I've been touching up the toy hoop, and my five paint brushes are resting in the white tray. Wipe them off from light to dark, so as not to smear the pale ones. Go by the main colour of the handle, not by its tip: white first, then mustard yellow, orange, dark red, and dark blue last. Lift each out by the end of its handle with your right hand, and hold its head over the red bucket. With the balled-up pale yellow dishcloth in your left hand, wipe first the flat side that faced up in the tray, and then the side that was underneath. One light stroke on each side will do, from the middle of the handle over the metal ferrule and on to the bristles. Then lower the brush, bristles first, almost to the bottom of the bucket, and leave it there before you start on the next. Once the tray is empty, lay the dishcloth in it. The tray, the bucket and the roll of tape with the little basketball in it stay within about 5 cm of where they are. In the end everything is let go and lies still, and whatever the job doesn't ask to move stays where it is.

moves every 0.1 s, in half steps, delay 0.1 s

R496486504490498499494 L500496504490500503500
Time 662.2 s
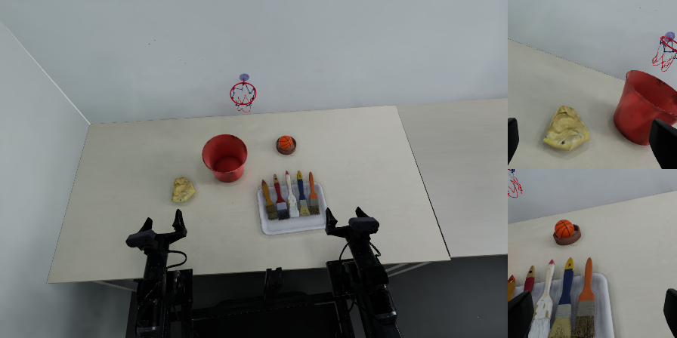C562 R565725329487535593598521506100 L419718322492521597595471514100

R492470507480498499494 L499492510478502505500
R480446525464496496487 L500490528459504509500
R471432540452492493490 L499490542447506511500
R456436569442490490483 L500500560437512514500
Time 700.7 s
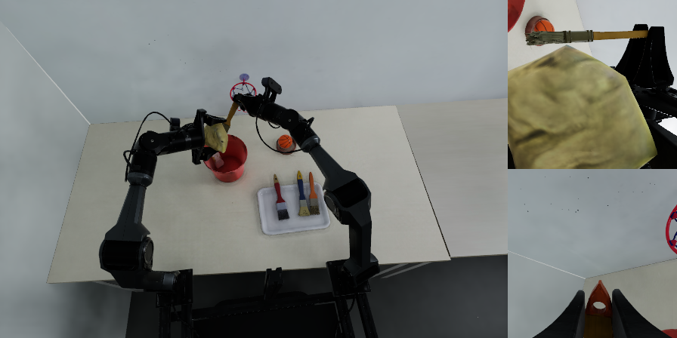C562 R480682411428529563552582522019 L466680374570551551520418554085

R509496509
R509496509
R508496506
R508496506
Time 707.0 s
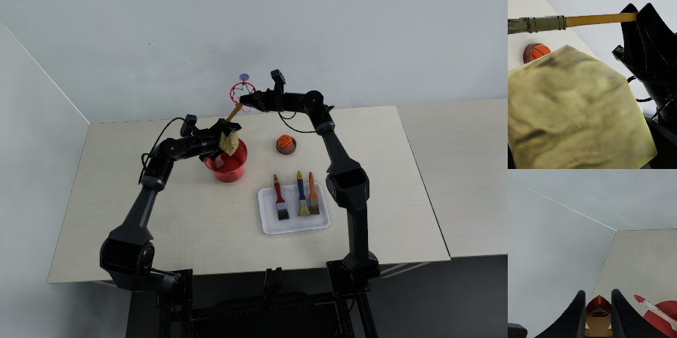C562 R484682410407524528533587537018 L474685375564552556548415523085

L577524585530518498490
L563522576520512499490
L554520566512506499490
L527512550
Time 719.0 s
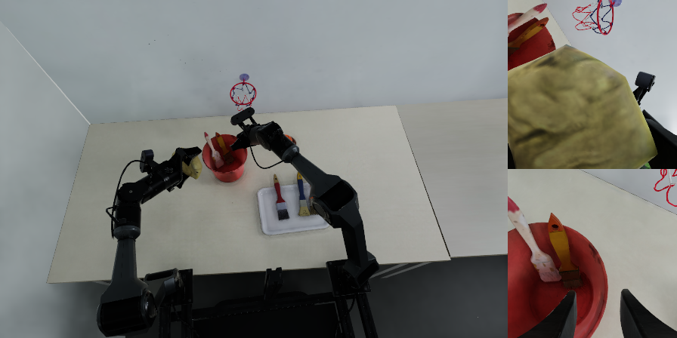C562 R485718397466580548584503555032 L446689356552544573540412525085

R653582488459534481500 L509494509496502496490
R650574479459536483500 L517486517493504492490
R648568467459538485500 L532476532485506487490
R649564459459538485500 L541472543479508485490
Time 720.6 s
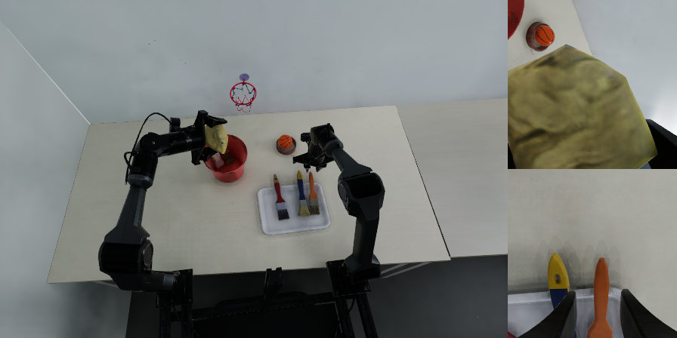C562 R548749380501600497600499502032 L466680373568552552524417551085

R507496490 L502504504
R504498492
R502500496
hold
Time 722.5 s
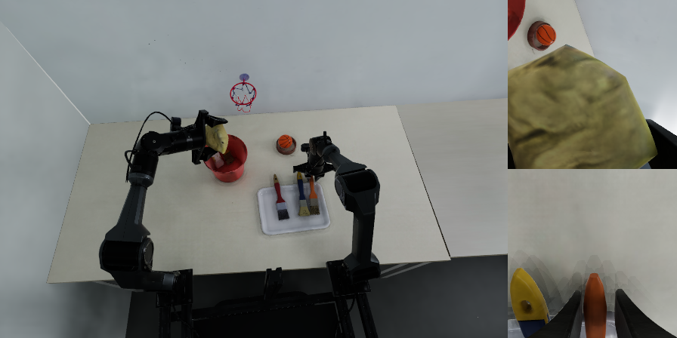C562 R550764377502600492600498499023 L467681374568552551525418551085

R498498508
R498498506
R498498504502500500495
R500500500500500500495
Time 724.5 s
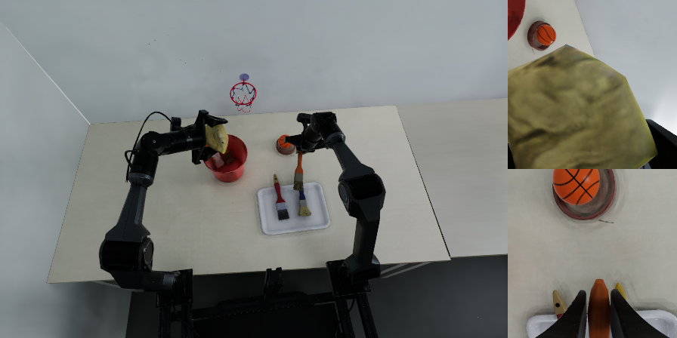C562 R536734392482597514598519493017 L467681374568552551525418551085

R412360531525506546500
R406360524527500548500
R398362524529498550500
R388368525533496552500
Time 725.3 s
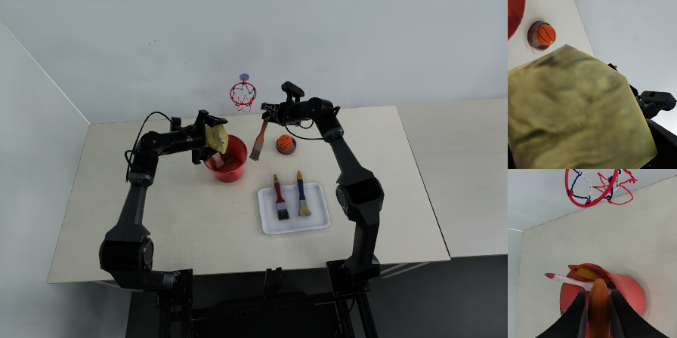C562 R501695405435563542572569507017 L467681374568552551525418551085

R398422536537502548500
R424446535528508538500
R448464533520512529500
R473480520511510519500
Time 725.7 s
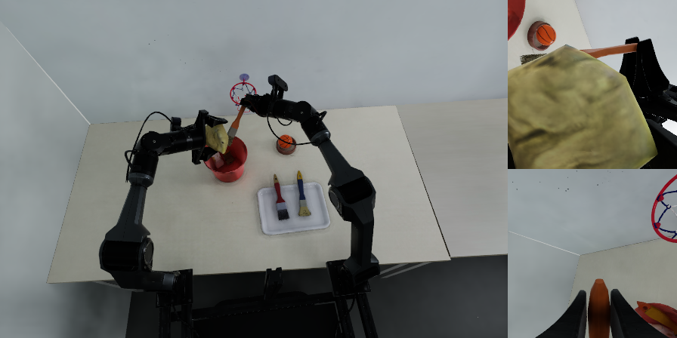C562 R485684409423538551554581521017 L467681374568552551525418551085

R489490511505506510500
R500496504
hold
hold
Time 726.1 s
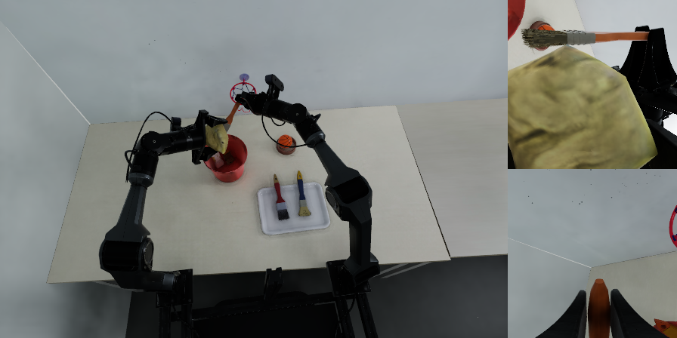C562 R481682412422530556549584523017 L467681374568552551525418551085

hold
hold
R502496500
R502496498
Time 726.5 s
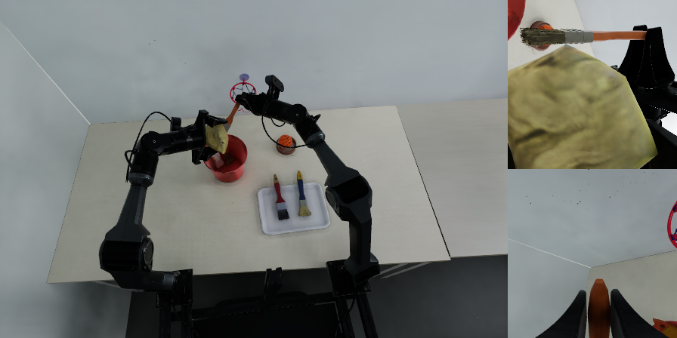C562 R481683412422530556549584523017 L467681374568552551525418551085

R502494498
R502496500 L514504499508502499490
R502494500 L528508498514504497490
R502494500 L552516499524504494490
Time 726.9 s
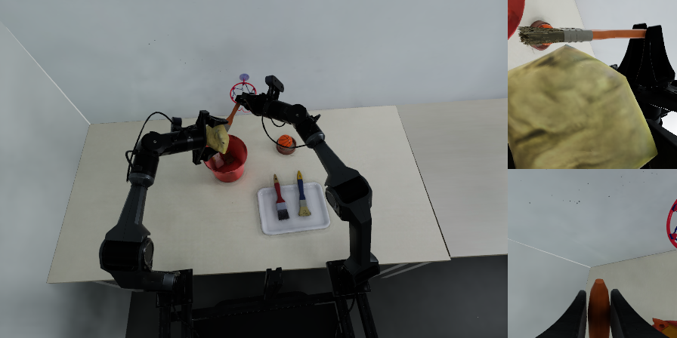C562 R481683412422530556549584522017 L468682373569552551525417550085

R502494500 L568514500535506490490
R500494500 L571526514533504490490
R500494500 L566540530529502492490
R500494500 L546546539518498495490
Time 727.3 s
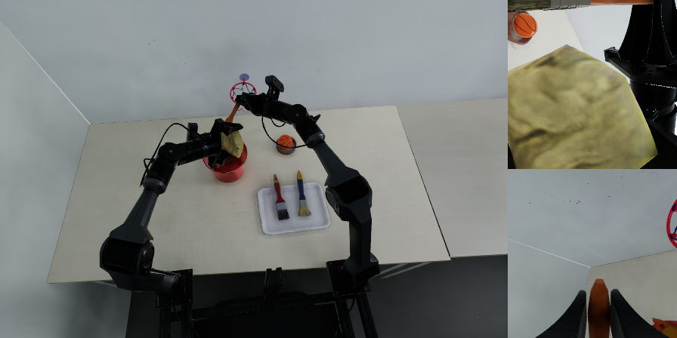C562 R481683412422530556549584522017 L480687374573541554523410536085

R500494500 L530552540508498499490
R502494498502498500500 L500538538506498502490
R502494498500494502500 L478524535506500504490
R504496496500486502500 L472514528509502509490
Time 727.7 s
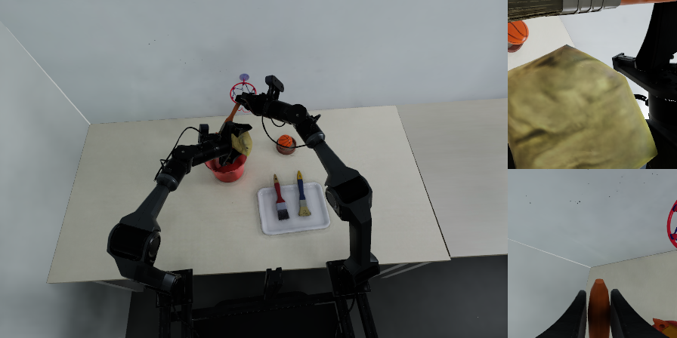C562 R482683412422530556549584523017 L484695380574538556523408531085

R506500492498478504500 L473508522513502513490
R507508490496472504500 L479508515515506515490
R505516490496468504500 L477510515517506517490
R505520488496468502500 L477512515517504519490
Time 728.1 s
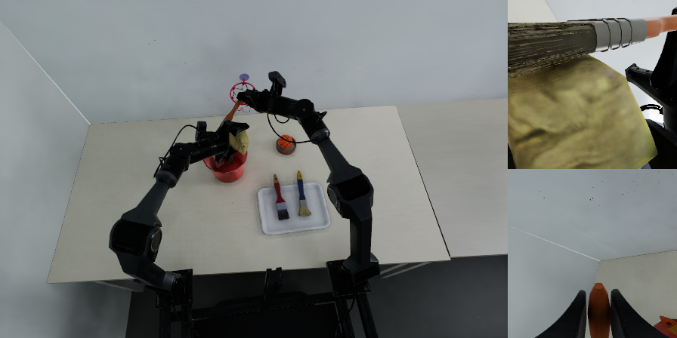C562 R483680411417527548543586528017 L482697383573538557529408525085

R505520488498468502500 L477512513519504519490
R503520488498472500500 L481508511517504517490
R503520488498476500500 L483506509515502515490
R501522490498482498500 L486506507509500511490
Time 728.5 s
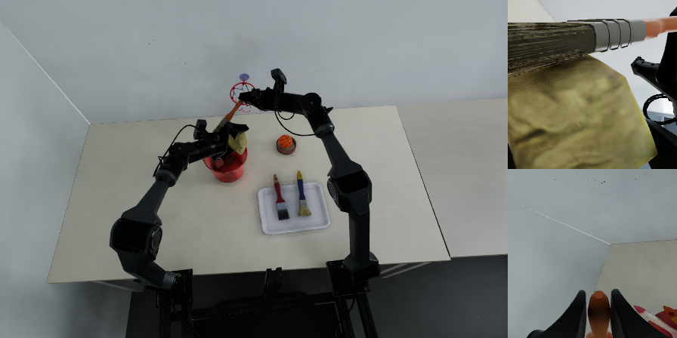C562 R484679410410525536537586534017 L480698384572540557538409516085

R499522492498486498500 L488504505508500506490
R496522494496490498500 L499500490506498504490
R496522496496492498500 L510500475
R496522496496494500500 L505476454
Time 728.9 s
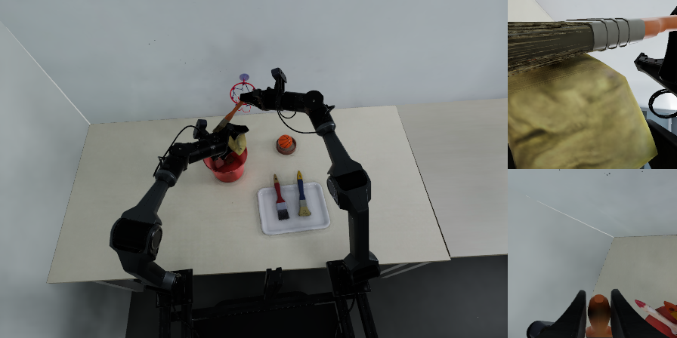C562 R485679410409525532536586536017 L480699384571541557541410513085

R498520498496496500500 L502450438
R500516500 L474428442498496502490
R500514502 L449422451492494503490
R500510502 L436442464482490507490
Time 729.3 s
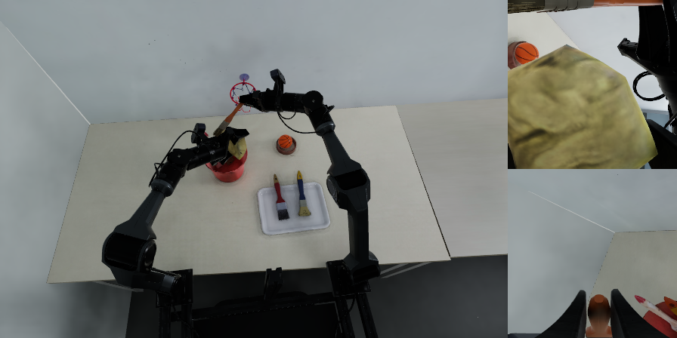C562 R484681409408525529535586536017 L479692376570542558542410514085

R500506500 L431460476473486510490
L443476484475486510490
L453486489477488509490
L470490492488492505490
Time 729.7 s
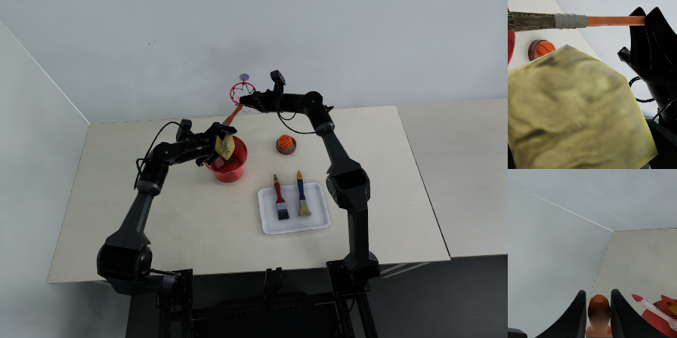C562 R484683409408526529535587535017 L470686372564553556545415528085

L482490495494496502490
L490492497
L494492498
L494494500
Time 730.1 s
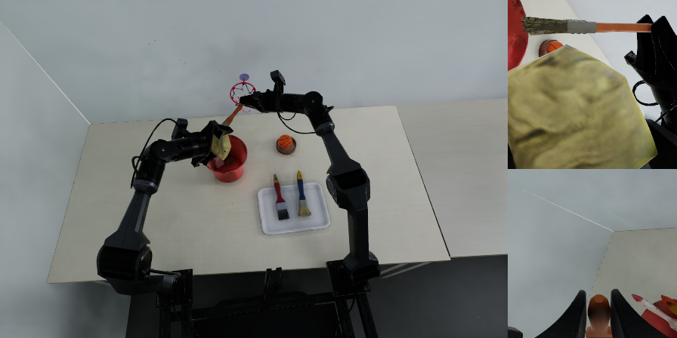C562 R484683409408526529535587535017 L468685371562556554546417533085

L494494500
L494494500
L496496498
L498496498
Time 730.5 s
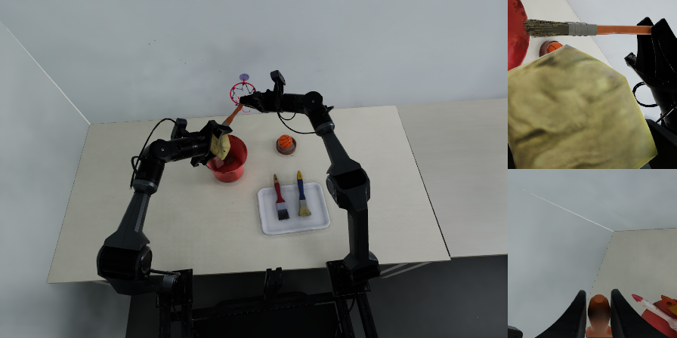C562 R484683409408526529535587535017 L467685371562556555546417533085

L500496498
hold
hold
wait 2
R500498500500500500490 L531504518512506501490
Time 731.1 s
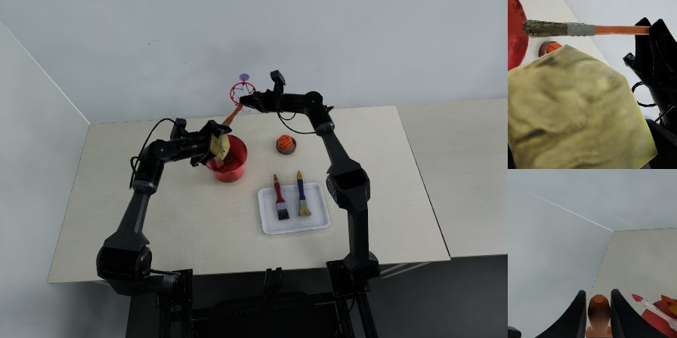C562 R484683409408526529535587535017 L467685371562556555546417533085

L564510536522512501490
L583516557530518502490
L590526572530518500490
L583528581530518500490
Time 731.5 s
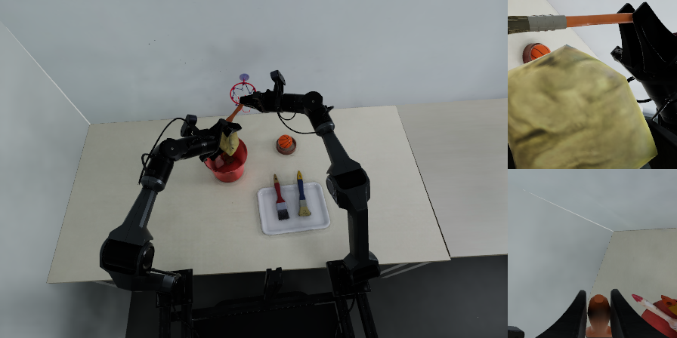C562 R484683409408526529535587535017 L474685375565551556548415522085

L577528585532518500490
L563524576522512499490
L554522566512506499490
L527512552
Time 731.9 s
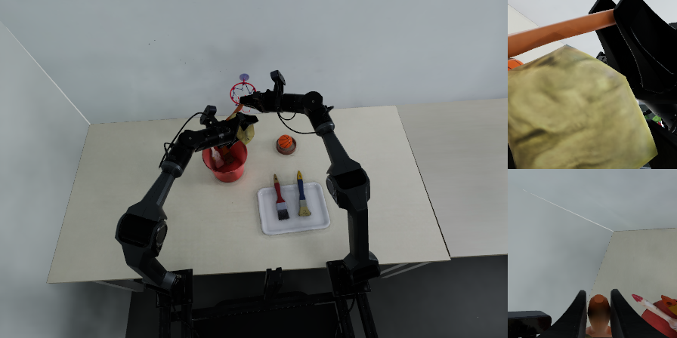C562 R484683409408526529535587535017 L487690388571542557549413503085

L503504544
L486508525
R496500496 L475516512
R496502496 L462526500
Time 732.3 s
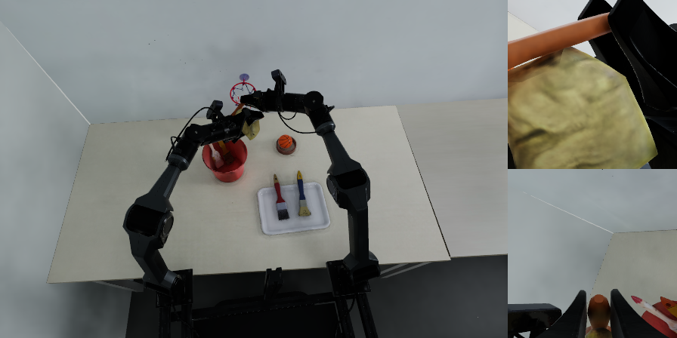C562 R485682410408525530535587535017 L491690393573541555549413500085

R496502496 L450534491500494502490
L443538488500492502490
L441536486500492500490
L439534486500492500490
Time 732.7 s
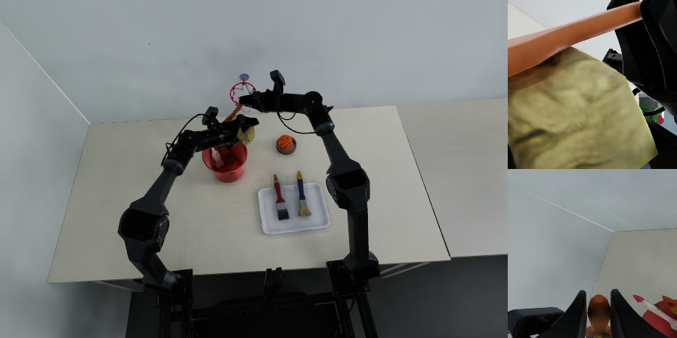C562 R484682409408525529535587535017 L487694389573541554549413500085

L439532486502492500490
L439532486502490500490
L439534488502490500490
R504502502 L437534488500490500490
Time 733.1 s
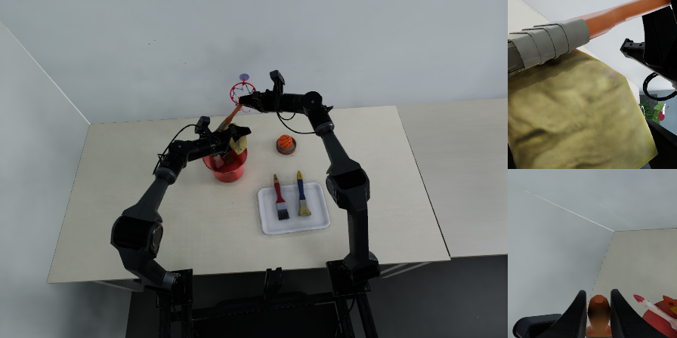C562 R484682409408525529535587535017 L480699383574541553549413499085

R504500502 L437534488500490500490
L454528469500492500490
L473520448500494500490
L489510459
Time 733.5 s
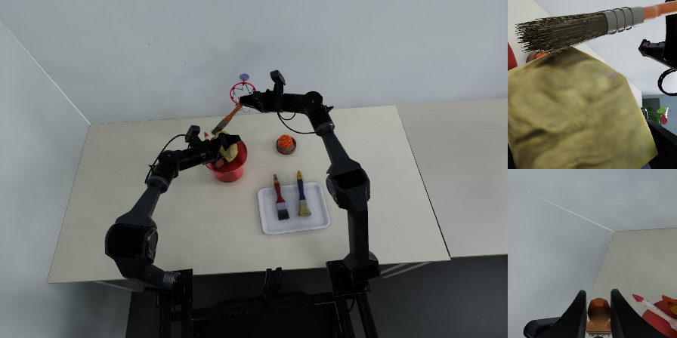C562 R484682409408525529535587535017 L472704378572541556549413501085

L497504478
L500502494
L500504498
L502506498
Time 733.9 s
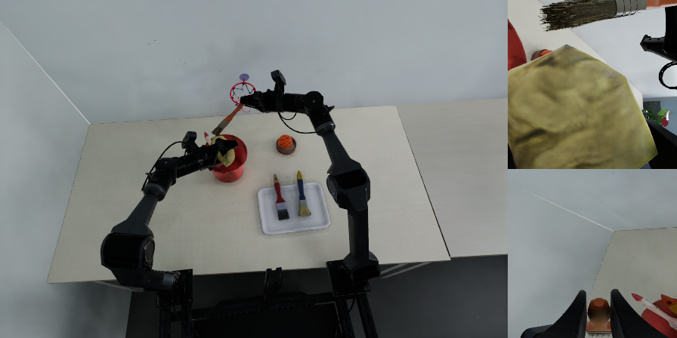C562 R485682409408526529535587535017 L471704375571541557549413501085

L502506498
R496500498 L502504498
hold
hold
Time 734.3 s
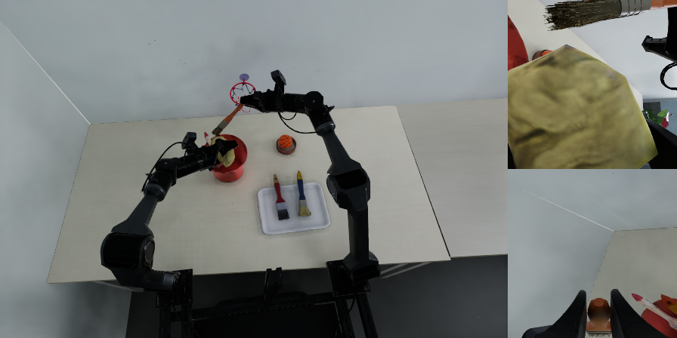C562 R485682409408526529535587535017 L470704375571541558549413501085

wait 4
L500456494
L503414488
L494388508500502500490
L486384525502506502490
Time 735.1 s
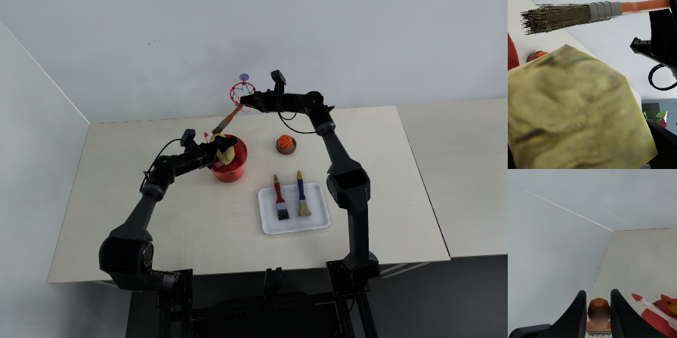C562 R485682409408526529535587535017 L471697374571540558549413501085

L468416558500506504490
L452450587496504504490
L445478607494504504490
L443486613494504504490
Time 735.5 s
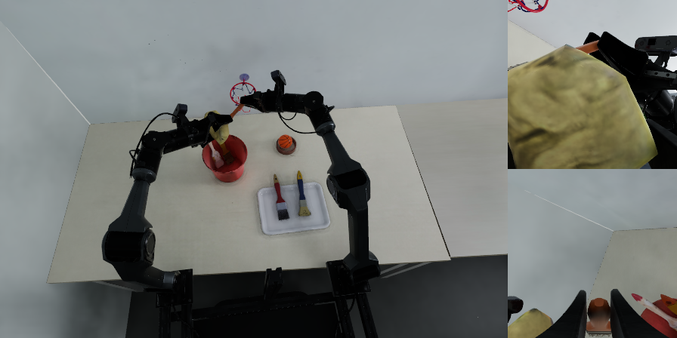C562 R485682409408526529535587535017 L468680382573538557549413496085

L461496616494504504490
L477506617496502502490
L516534603496502502490
L549556589496502502490
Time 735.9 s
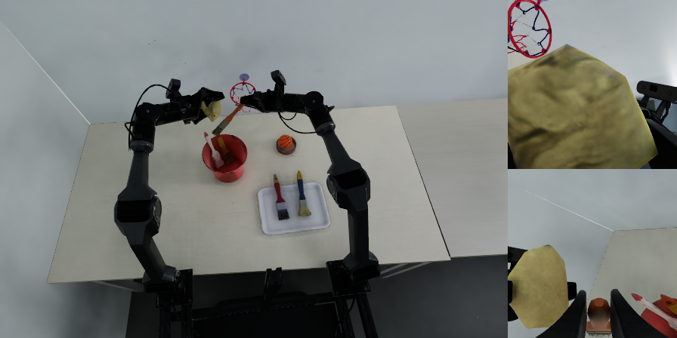C562 R485682409408526529535587535017 L461678404573540555550414495085

L564560568496502502490
L561552556
L542532527
L530516502
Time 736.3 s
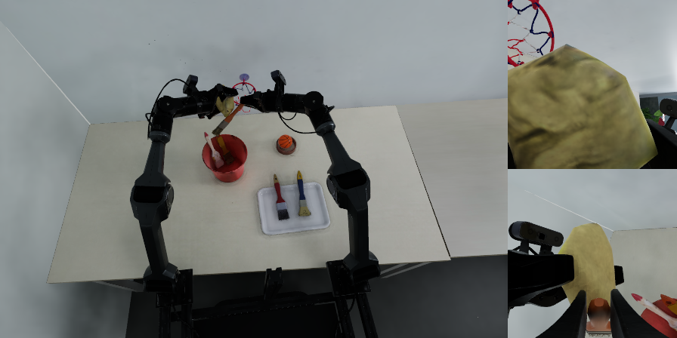C562 R485682409408526529535587535017 L471687414575541552551414495085

L506510492
L495512484
L484518475
R500496502 L474526468
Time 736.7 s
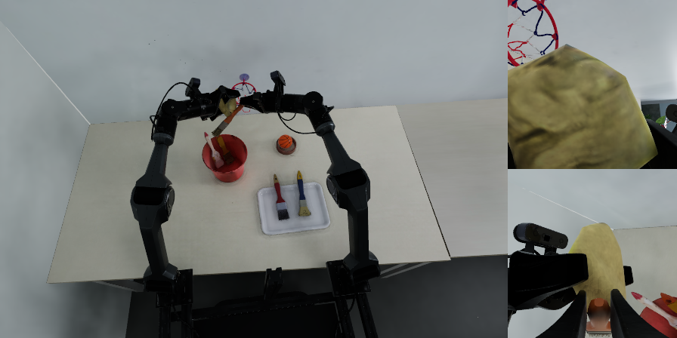C562 R484683409408526528535587535017 L472689414573541555551414497085

R504496504 L466532464
R506496506 L464532464
R506496506 L462528464
R506496506 L462528464
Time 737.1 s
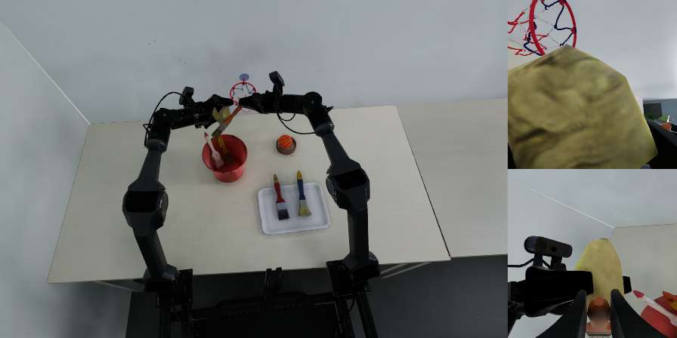C562 R483683408407526527535587535017 L466694409572541555551414497085

R504496504 L460526463
R504496504 L460528461
R504498504 L462528462
R502498502 L460528461
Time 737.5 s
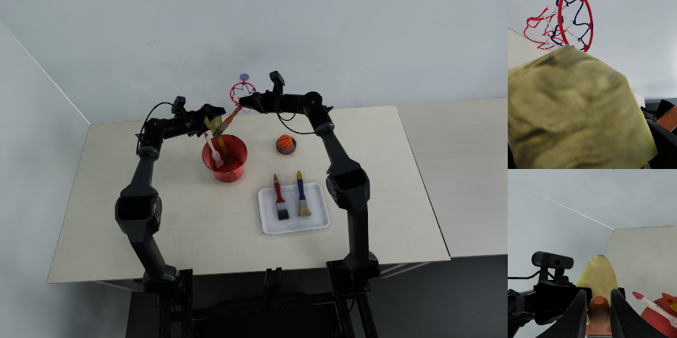C562 R484683409408526528535587535017 L459699404572541555551414497085

L449514477
L438502492
L456494497
R498504496 L474496500
